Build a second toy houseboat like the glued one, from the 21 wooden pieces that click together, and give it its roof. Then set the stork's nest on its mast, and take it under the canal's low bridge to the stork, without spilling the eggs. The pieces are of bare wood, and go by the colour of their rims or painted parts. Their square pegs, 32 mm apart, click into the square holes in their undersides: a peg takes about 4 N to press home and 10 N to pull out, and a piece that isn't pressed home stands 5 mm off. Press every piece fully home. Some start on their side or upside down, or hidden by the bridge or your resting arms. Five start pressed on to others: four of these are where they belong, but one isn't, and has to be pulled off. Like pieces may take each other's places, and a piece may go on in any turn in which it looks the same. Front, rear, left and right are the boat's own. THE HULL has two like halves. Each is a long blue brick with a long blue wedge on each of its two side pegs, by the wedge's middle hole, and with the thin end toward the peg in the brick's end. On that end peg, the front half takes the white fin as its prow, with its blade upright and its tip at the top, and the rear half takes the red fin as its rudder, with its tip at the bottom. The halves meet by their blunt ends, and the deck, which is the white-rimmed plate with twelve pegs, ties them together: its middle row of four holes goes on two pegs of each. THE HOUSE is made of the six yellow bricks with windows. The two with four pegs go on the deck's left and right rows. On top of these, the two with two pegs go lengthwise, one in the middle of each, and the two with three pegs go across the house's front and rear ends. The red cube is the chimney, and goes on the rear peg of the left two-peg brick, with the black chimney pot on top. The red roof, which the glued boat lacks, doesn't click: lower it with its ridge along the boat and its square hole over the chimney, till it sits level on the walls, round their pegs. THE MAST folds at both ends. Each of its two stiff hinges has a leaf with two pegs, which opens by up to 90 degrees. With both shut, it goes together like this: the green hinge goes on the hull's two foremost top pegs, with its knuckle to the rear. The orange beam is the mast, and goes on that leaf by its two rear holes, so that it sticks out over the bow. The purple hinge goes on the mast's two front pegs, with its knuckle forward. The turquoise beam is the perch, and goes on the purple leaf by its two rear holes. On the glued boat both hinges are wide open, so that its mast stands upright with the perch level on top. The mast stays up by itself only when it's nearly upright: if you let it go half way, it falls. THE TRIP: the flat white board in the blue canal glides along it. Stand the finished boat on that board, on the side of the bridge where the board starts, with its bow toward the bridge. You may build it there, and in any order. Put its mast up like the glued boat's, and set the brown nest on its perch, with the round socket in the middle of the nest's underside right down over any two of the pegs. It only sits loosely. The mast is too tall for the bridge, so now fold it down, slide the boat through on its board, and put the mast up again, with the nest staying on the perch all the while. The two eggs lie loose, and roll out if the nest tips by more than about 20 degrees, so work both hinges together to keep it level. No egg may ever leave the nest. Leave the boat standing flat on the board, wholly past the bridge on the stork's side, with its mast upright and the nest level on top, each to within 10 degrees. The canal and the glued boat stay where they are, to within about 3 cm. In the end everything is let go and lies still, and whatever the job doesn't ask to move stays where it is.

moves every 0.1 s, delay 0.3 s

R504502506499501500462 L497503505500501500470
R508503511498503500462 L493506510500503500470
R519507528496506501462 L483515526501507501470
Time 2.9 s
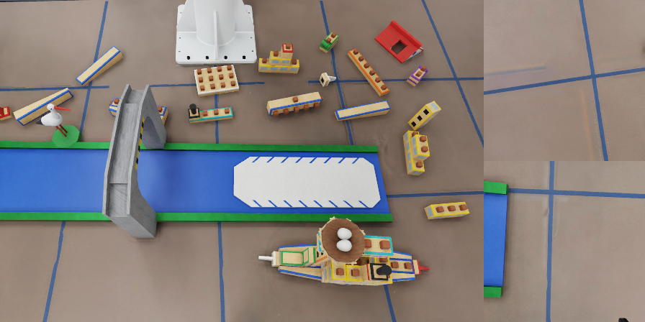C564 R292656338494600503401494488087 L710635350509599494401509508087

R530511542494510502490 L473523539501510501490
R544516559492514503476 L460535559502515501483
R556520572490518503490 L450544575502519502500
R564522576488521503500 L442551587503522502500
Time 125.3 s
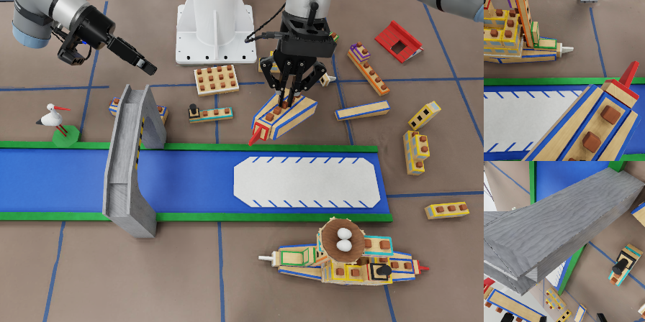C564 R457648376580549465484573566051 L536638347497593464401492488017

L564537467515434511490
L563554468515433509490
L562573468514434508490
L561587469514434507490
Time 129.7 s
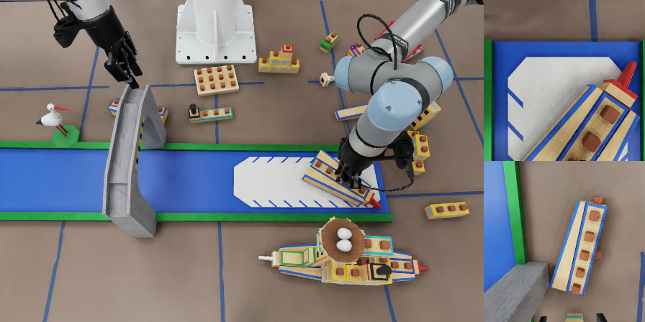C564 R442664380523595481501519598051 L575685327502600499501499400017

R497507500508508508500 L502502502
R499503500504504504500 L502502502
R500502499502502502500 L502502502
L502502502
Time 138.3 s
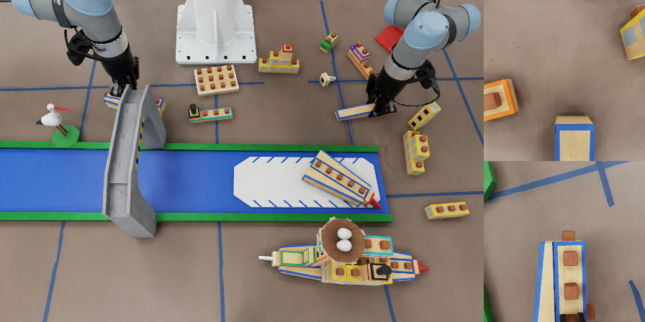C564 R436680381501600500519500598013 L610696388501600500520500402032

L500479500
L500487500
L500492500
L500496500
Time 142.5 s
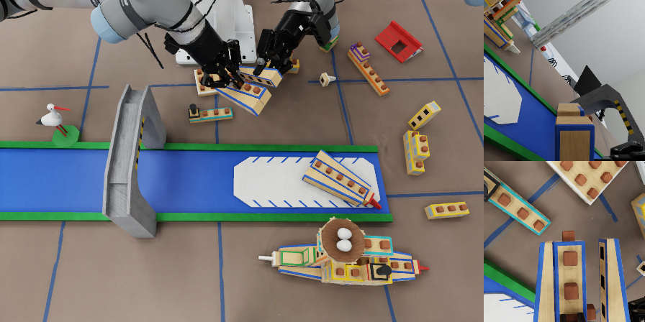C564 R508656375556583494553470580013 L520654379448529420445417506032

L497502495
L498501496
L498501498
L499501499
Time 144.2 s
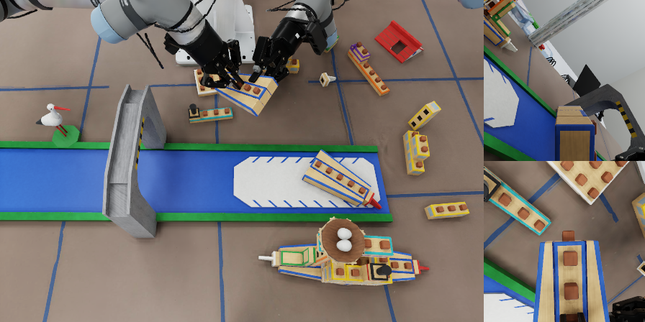C564 R508656375556583494553470580013 L517656375447528420446416507032

R502499503
R502499503
R502499503
R502499503
R502499503
R502499503
R502499503
R502499503
R502499503
R502499503
R502499503
R502499503 L499500500500500500519
R502499503 L499500500500500500519
R502499503 L499500500500500500519
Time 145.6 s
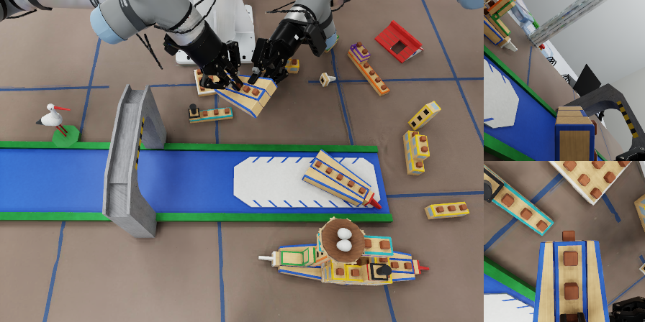C564 R507656374555583494553471579013 L517656374447529420445416506032

R502499503 L499499500500500500519
R502499502 L500499500500500500515
L500500500
hold
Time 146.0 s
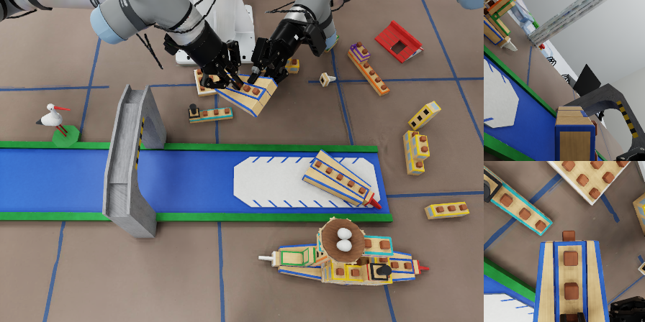C564 R508656375556583494553470580013 L517656374447528420445416507043

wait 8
L504498505
L507496509
L518493522499502499500
L528492534498503497500
L542499540495510491500
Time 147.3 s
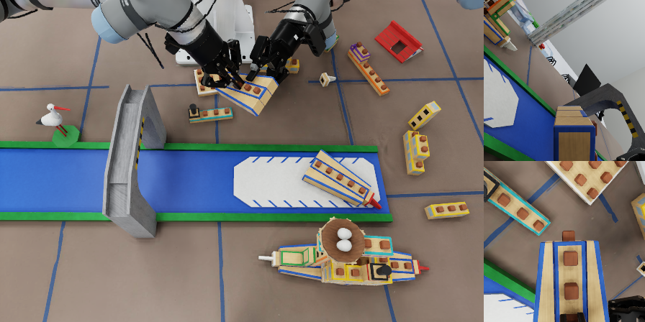C564 R508656375556583494553470580013 L517656375447529420445416506051

L553507543493517486500
L569520545489527477500
L582530548486535471500
L593537551483541465500
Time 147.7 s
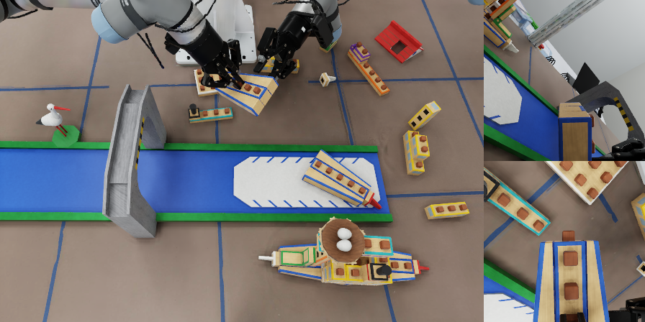C564 R508656375556583494553470580013 L523655381445529421443418510051

L601541554481545462500
L606544555479547460500
L609546556479549459500
L609546556479549459500
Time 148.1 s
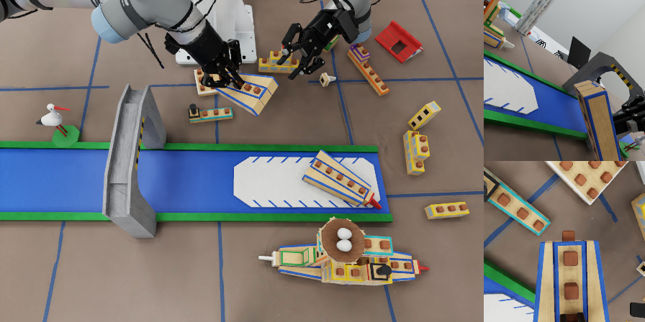C564 R508656375556583494553470580013 L543662394432537437431438538051

L609546555480549459500
L600542550482544463500
L590537545484539467500
L571529535488530475500
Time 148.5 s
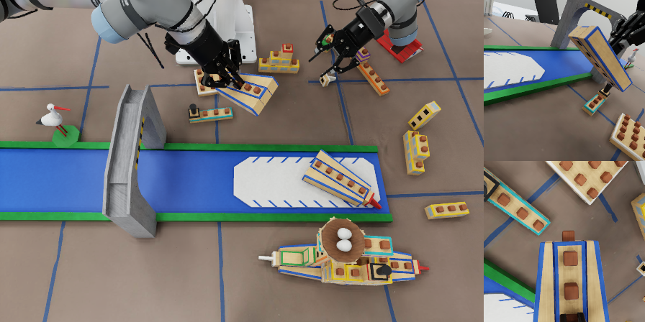C564 R508656375556583494552470580013 L565672406426551456436467569051

L554521526491523481500
L536514517494515488500
L522508510496509493500
L512505505498505496500
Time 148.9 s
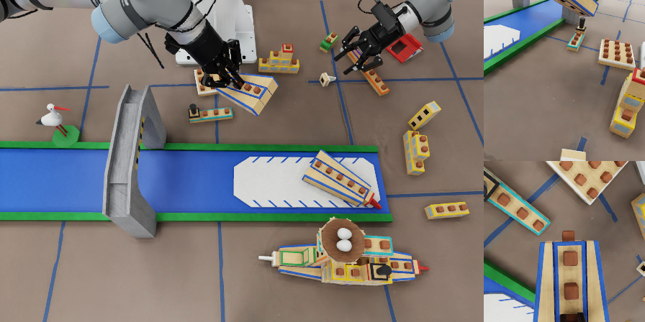C564 R508656375556583494552470580013 L588682418431568473459495591051

L507502503499502498500
L504501502
L503501501
L502501501
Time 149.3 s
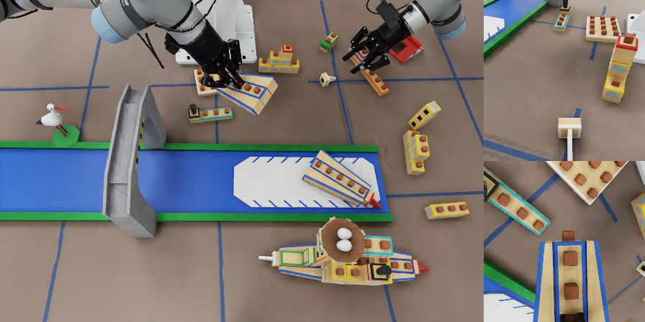C564 R508656375556583494552470580013 L592684420433571476466500594051

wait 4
L495504498500500500506
L488507496500500500506
L473515491500500500506
L459522486500499500506
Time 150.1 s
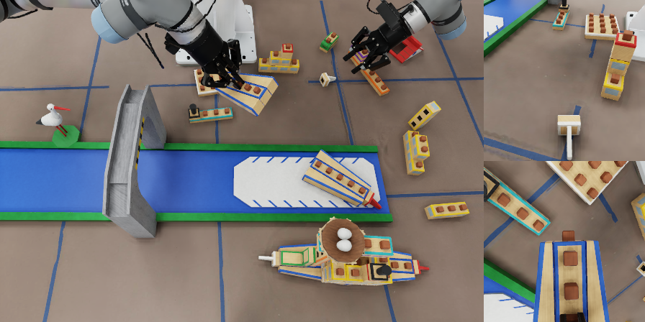C564 R508656375556583494552470580013 L593684420434571476466500594051

L456527485
L456530484
L464527487
L472522490
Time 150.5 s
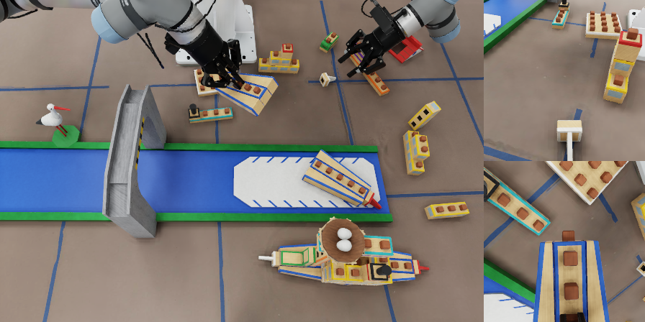C564 R508656375556583494552470580013 L588687419434571476466500594057

L481515493
L488509495
L492504497
L495502498
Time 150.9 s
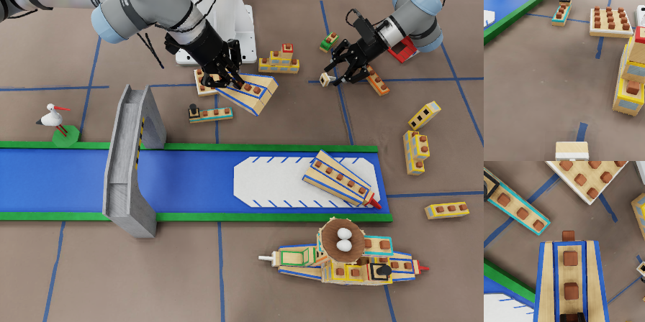C564 R508656375556583494552470580013 L580694416434571475465500594057

L497500499
L498500499
L498500499
L498500499
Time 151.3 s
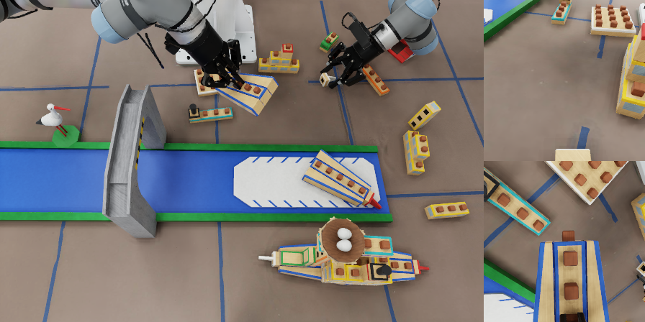C564 R508656375556583494552470580013 L578696415434571475465500594057

L498499499
L498499499
L498499499
L498499499
L498499499
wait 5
L500500501500500500460
L500500501500500500460
L501500501500500500460
hold
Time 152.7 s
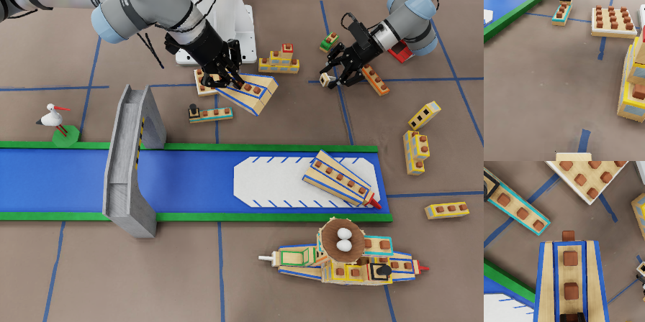C564 R508656375556583494553470580013 L577696415434571475465500594057

L501501501500500500460
L501501501500500500469
L501501501500500500469
L501501500500500500469
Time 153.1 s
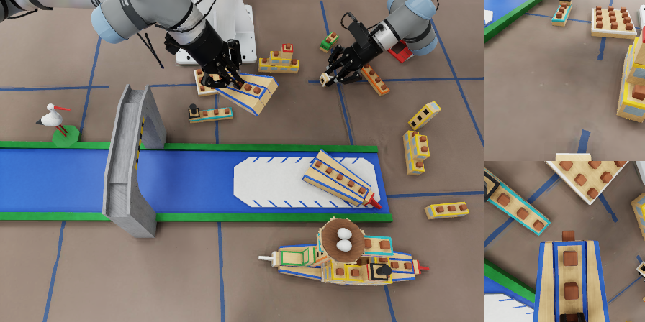C564 R508656375556583494553470580013 L577695415434571475465500594031

hold
hold
hold
hold
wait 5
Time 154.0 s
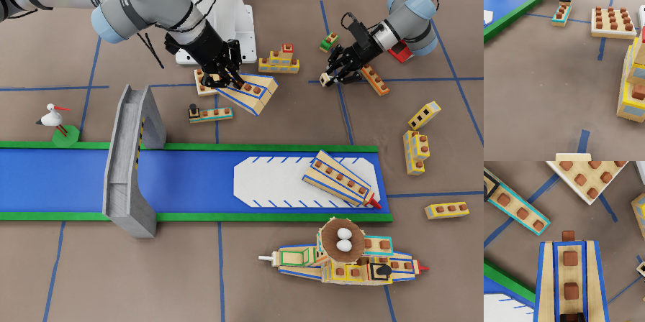C564 R508656375556583494553470580013 L577695415434571475465500594031

hold
L501496500
L501492500
L501480500
L500470500
L500469500
L500471500
L501479500
L501486501
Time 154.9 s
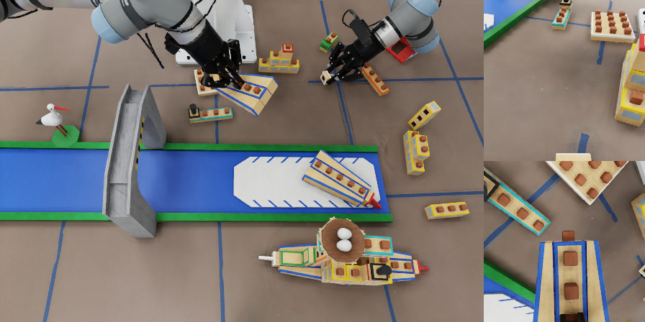C564 R508656375556583494553470580013 L577692415434571475465500594031

L501492501
L501495500
L501497500
hold
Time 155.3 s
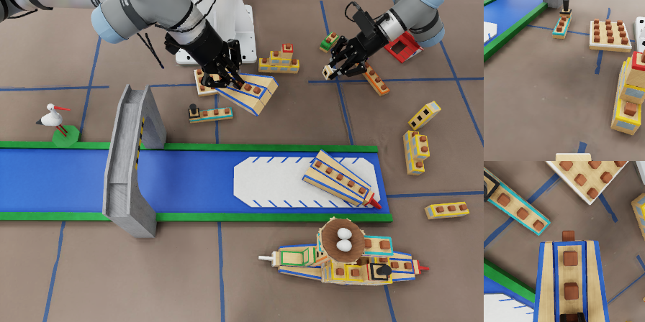C564 R508656375556583494553470580013 L577687415434571475465500594031

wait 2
R499499500501502498490 L496496500502499502490
R498497501502503495490 L492493500504498504490
R497493502506508487490 L480485499510495509490
R495489502510512480490 L469476499516492515490
R493484503514518471490 L452464498524488522490
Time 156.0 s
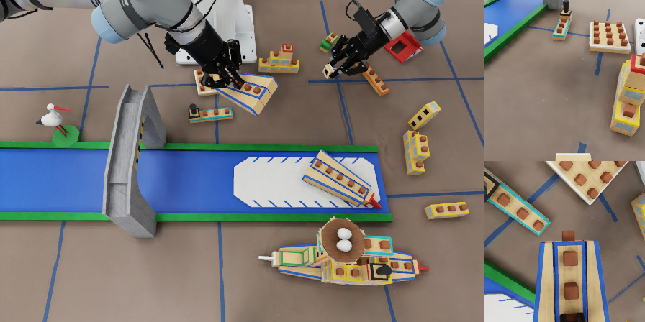C564 R508656375556583494553470579013 L577686415434571475465500594031

R490481504518522464490 L440454497531484529490
R488477505520525458490 L429445496537481534490
R487475506522527454490 L422439495541480537490
R485472507524529451490 L419436495543479539490
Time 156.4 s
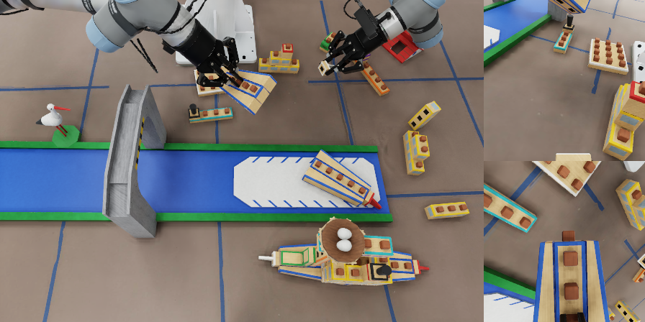C564 R507654375567574494554456572013 L571681414428566479460485590031

R483471507526530448490 L417434494545478540490
R482470506527531447490 L416433494545478541490
R481470506527531447490 L416433494545478541490
R481473505525528451490 L418434494545478541490
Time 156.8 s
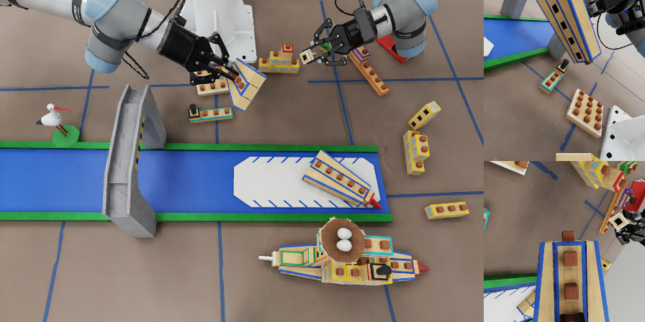C564 R505647377589543485544423547013 L551665413412545484457441568031

R482476504522525456490 L420436494544479540490
R485481504518520465490 L429445487537482534490
R489486503513515474490 L436454480531485528490
R493492502509510483490 L452468477521490519490
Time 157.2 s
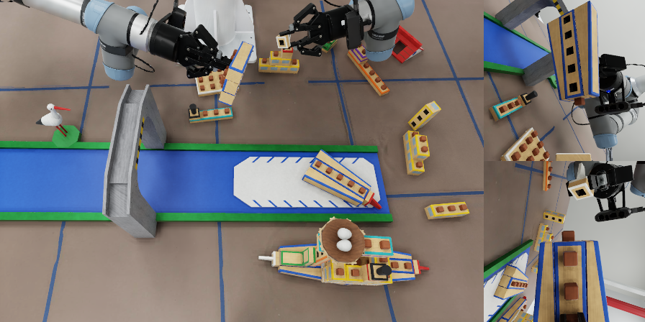C564 R501641377595512470519405523013 L533651411405523479471412538031

R496496502505506490490 L465480476513494512490
R498498501503503495490 L478489482507497506490
R499499501502501497490 L487495487503498503490
L493498493
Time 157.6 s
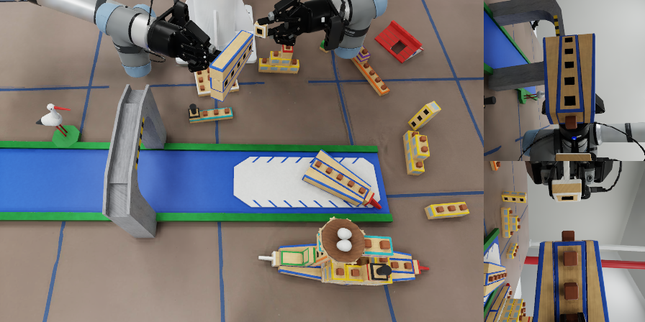C564 R498637378590494457498400510013 L518639407405505470491401511031

L496500497
L498500498
L498500499
hold
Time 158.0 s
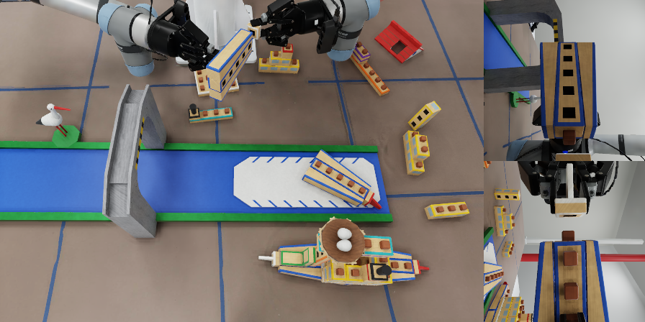C564 R498637378589492456495400508013 L514637403405503469495400506031

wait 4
L498501497
L497501495501501500490
L496501492
L495501491
L496500491
L496500492
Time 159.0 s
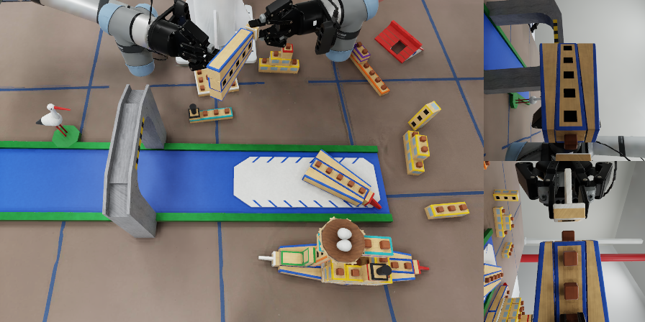C564 R498637378589491456494400507013 L513637402405503468495400506031

L497500494
L498500495
L499500497
hold
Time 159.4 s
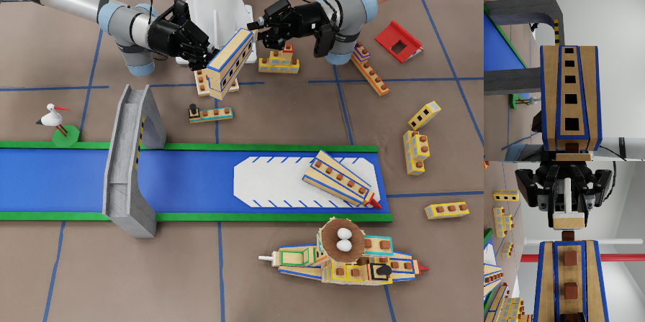C564 R498637378589491456494400507013 L512638400405503469495400505031

hold
hold
hold
L499500498
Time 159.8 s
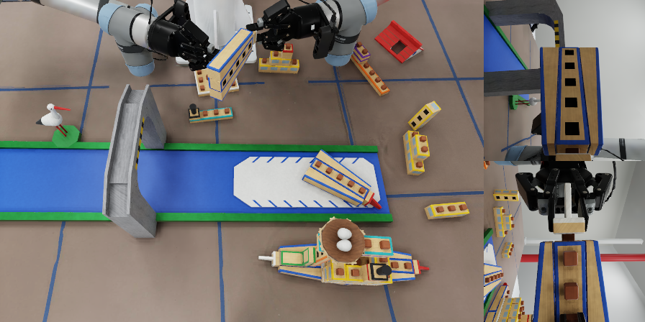C564 R498637378589491456494400507013 L511638399405503469495400505031

L498500497
L497500495
L497500494
L497500493
L497500494
L497500495
L498500496
L498500497
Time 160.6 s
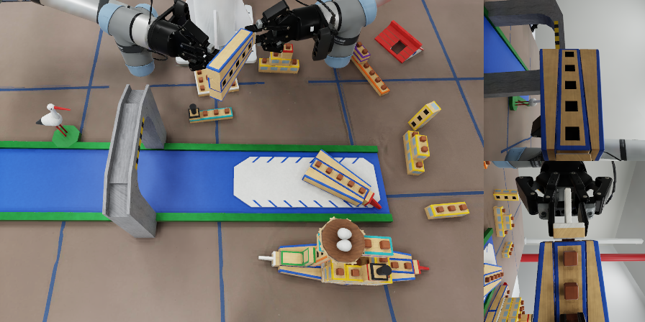C564 R498637378589491456494400507013 L511638398405503469495400505031

R501500502 L499500498
R501500502
R502500502
R502500503
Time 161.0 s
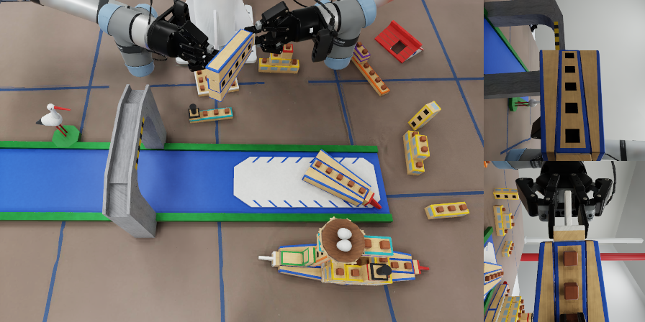C564 R498637378589491455494400508013 L510638397405503469495400505031

R502500503
R502500503
R502500503
R502500503
R502500503
R502500503
R502500503
R502500503
R502500503 L499500499500500501520
R502500503 L499500499500500501520
R502500503 L499500499500500501520
R502500503 L499500499500500500520
R501500502 L500500499500500500516
hold
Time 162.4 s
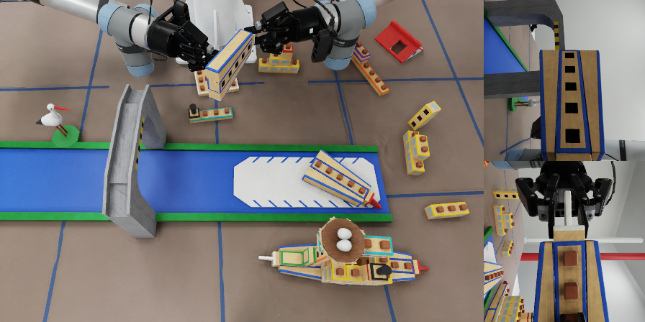C564 R498637378589491455494400508013 L510638397405502469496400505033

hold
hold
hold
hold
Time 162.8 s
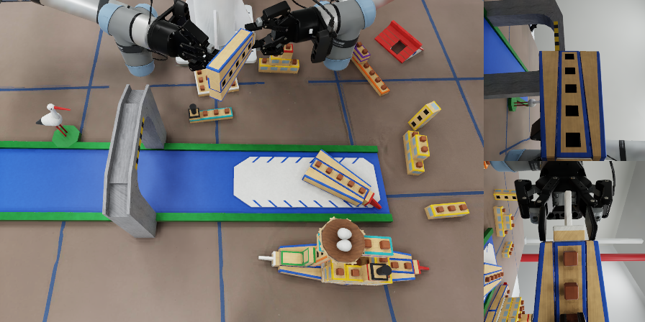C564 R498637378589491455494400507013 L510638397405502470496400505051

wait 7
L506499502
L512499504
L529499508
L543498513
L557505501506497493500
L566512488511494486500
L565521464518489476500
L561529444524485469500
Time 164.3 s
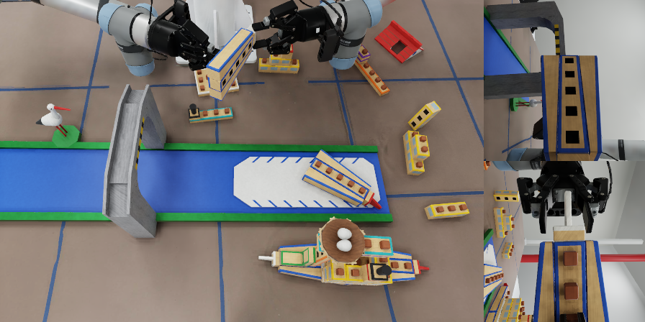C564 R498637379589491456494400507013 L516638398405503469495400505051

R501501497498500503490 L556534431528483464500
R502502495496500505490 L554536424530481461500
R505505490490498513490 L552537422531481461500
R507509486485497520490 L551536422531480461500
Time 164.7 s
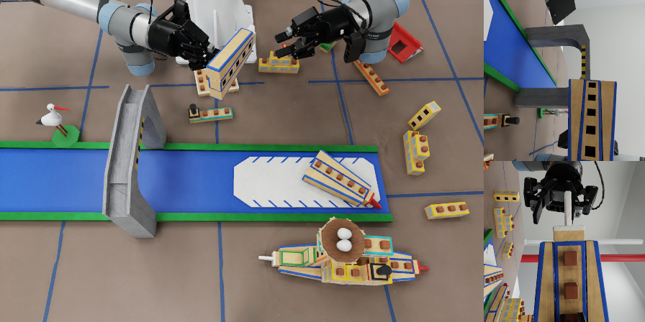C564 R498637379589491456494400507013 L531642391409523464479403492051

R510514479478494530490 L550535424530481462500
R513518473472493538490 L548532426530481463500
R515521468468490545490 L546531428529482464500
R516524464465488550490 L545529430529482465500
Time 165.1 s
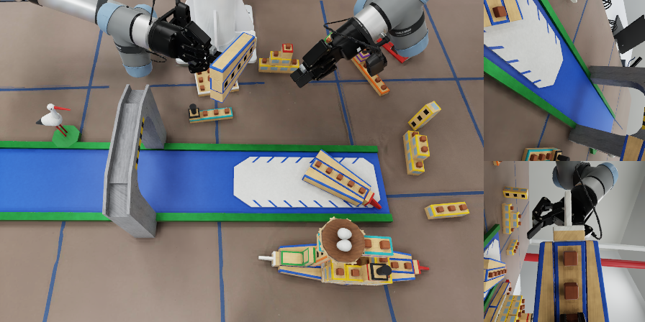C564 R499637376590496457503401514013 L543652373429559462453420464051

R516525462465485552490 L544528431528482465500
R516526460466483554490 L544529431528483465500
R516526459468480554490 L542527434527484467500
R517526458471478555490 L539525437526484468500
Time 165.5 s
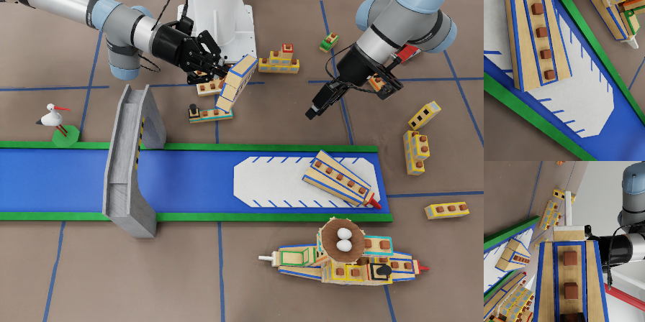C564 R503642369591517462533415540013 L554660355457585471440449439051

R517527457474475555490 L532519450521487474500
R517527456477473555490 L524514461517490480500
R517526456482471555490 L515508475511493487500
R517526455486470554490 L509504485507496492500
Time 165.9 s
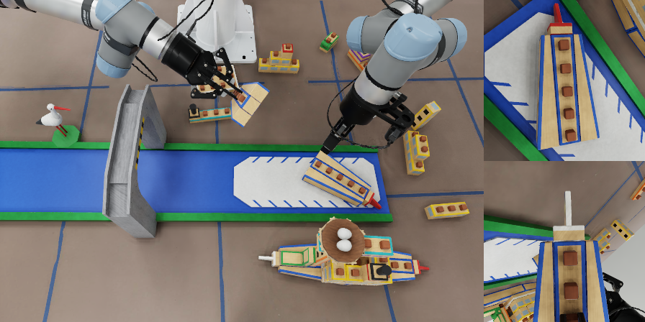C564 R508648360582546466556451567013 L565668339486598488440482422051

R517527454492468553490 L504502492503498496500
R517527453497467552490 L502501497
R518528452503466550490
R519527450508465548490
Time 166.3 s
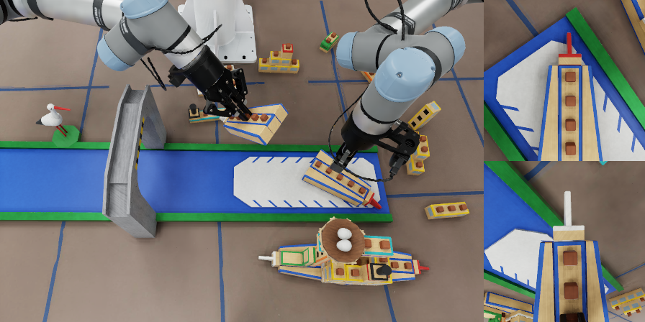C564 R513655349561574472551490585013 L570671331499600499444499417051

R518525453512468542490
R517522456515471538490
R514516466514477529490
R511512474512483522490
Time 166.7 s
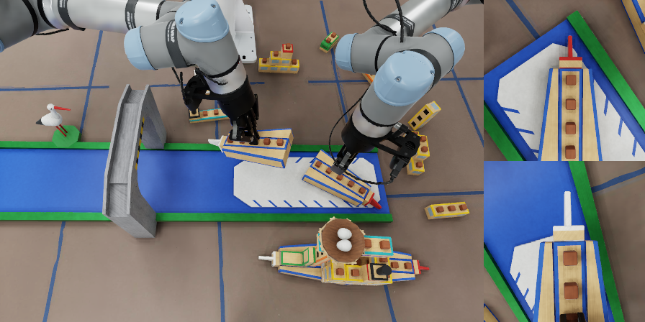C564 R518663337531594484525508596013 L570671331500600500444500417051

R507507484508489514490
R503504491505494508490
R501502495503497504490
R500501498
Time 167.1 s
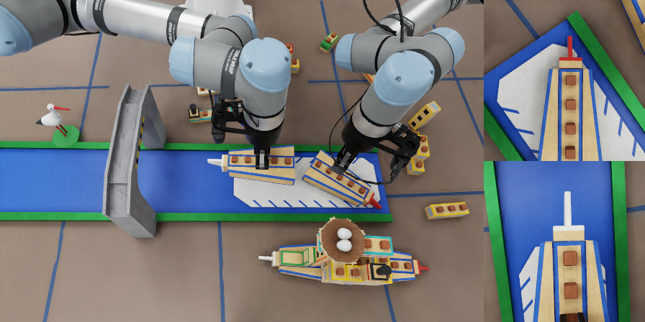C564 R522668328506600498503502600013 L570671331501600500444500417051

hold
hold
hold
hold
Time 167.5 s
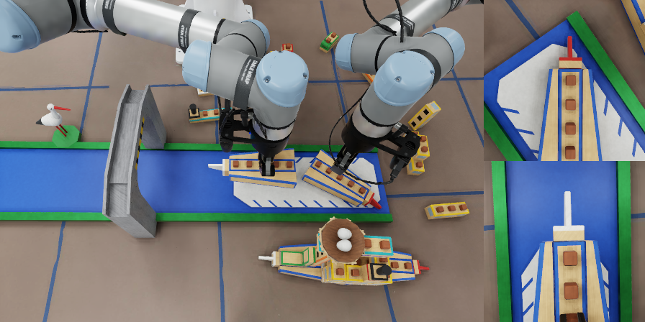C564 R523668327501600501499499600013 L570671331501600500444500417051

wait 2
L503505497500500500480
L506509495500500500480
L512521491500500500480
L518531487
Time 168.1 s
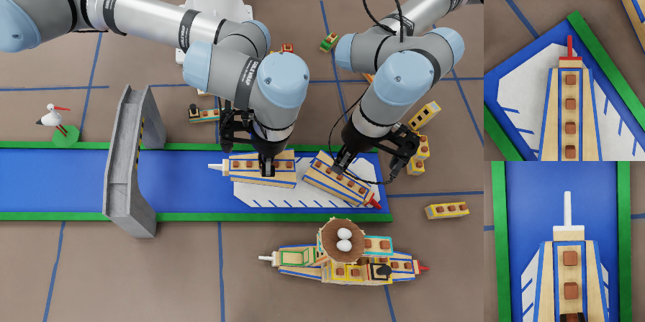C564 R523668327501600502499498600013 L570671331500600500444500417051

L517537488500500500493
L514540491
L510535494
L506529497
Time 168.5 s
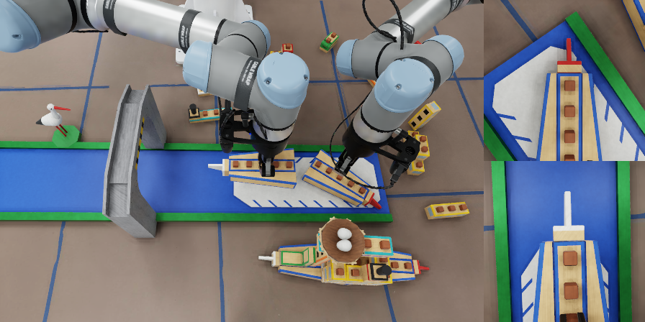C564 R523668327501600502499498600013 L572675329500600499444500417031

L504520498
L503513499
L502507500
L502504500
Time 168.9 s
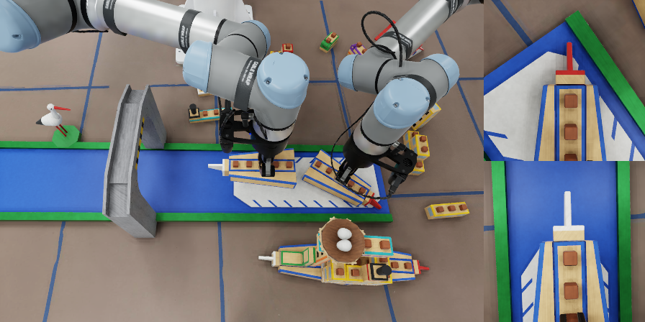C564 R523668327501600502499498600013 L575683327500600499444500417031

L501502500
L502502500
L502502500
L502501500
